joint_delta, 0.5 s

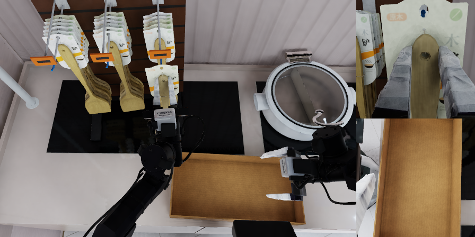R joints 35 99 -122 74 32 -49, 241 -73 328, 4 74 -67, 100 1 7, 100. L joints -32 92 -73 -55 34 20, 417 208 494, 91 12 39, 13 -99 0, 25. Camera 72 161 1042, 42 2 -91, 3 -100 0

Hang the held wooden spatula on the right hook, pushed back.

R501502495504497504501 L507513490500496497475
